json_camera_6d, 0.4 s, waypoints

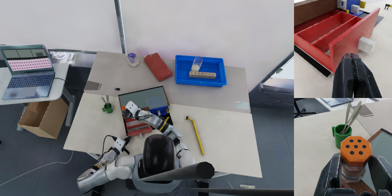R -134 70 1060, -78 -22 59, 51 -76 40, 30. L -100 235 1042, 60 -54 59, 78 55 -29, 0. Camera 1093, 1 -48 -88
{"right": {"position": [-0.134, 0.070, 1.060], "rotation": [-0.361, -0.609, -0.706, 0.509, -0.763, 0.398], "gripper": 0.030}, "left": {"position": [-0.100, 0.235, 1.042], "rotation": [0.171, -0.638, -0.751, 0.781, 0.552, -0.292], "gripper": 0.000}}

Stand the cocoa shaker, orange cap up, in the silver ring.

{"right": {"position": [-0.133, 0.071, 1.064], "rotation": [-0.384, -0.621, -0.683, 0.516, -0.758, 0.400], "gripper": 0.000}, "left": {"position": [-0.100, 0.235, 1.042], "rotation": [0.170, -0.638, -0.751, 0.782, 0.551, -0.292], "gripper": 0.000}}
